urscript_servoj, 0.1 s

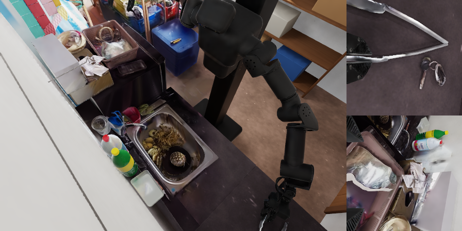R joints 62 -52 -105 -114 -45 53 80, 273 -548 526, 70 40 -59, 51 -86 1, 103. L joints -2 60 3 -51 46 33 -20, 359 755 47, 50 21 -84, 29 -95 -6, 12. Camera 744 468 1188, -33 -38 -87, -75 66 0
servoj([1.0740, -0.9105, -1.8363, -1.9849, -0.7874, 0.9230, 1.3968]) # right
rq_move(0) # right
servoj([-0.0279, 1.0537, 0.0504, -0.8971, 0.7968, 0.5798, -0.3515]) # left
rq_move(225) # left

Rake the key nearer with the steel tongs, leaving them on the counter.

servoj([-0.0765, 1.0515, -0.0181, -0.8532, 0.7445, 0.5184, -0.4393]) # left
rq_move(255) # left
